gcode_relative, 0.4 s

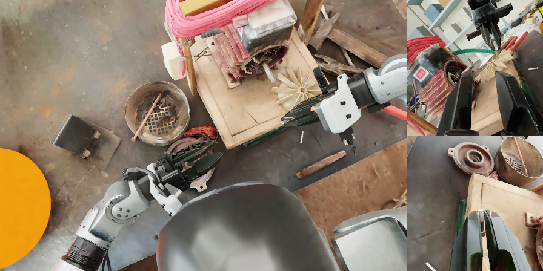R 194 -156 120, 2 82 -57, 94 17 28, 4. L 181 -18 132, 16 -98 14, -71 -21 -67, 21. Camera 114 22 670, 18 -6 -98, -31 -95 0

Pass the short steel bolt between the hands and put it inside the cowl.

T1 G91 G1 X-5.7 Y19.4 Z4.3 A3.5 B-1.9 C2.6 S0.0
T2 G91 G1 X-2.5 Y1.6 Z0.6 A-1.0 B1.1 C-0.2 S20.0
